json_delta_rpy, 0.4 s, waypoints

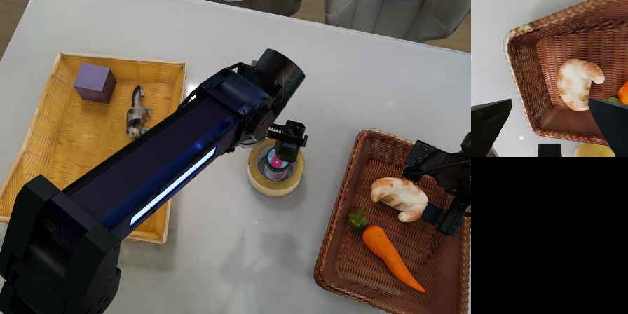R 397 -371 145, 34 1 -94, -83 46 -30, 83. L 444 -36 200, 29 -6 -96, 24 97 1, 83. Camera 147 -26 895, 35 2 -94, 5 -100 0

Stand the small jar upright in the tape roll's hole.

{"done": true}
